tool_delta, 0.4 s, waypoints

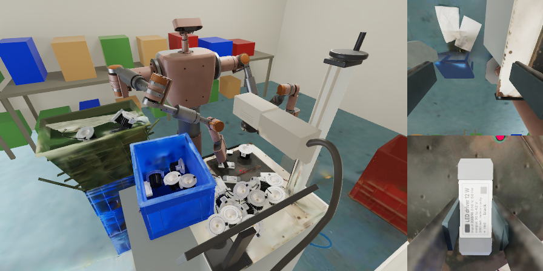R 131 777 848, 34 94 -3, -12 1 -99, 28. L 476 670 991, 0 100 2, -87 1 -50, 78. Camera 797, 0 56 83, 100 0 0

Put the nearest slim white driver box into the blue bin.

R513501459499502501472 L500500500500500500500
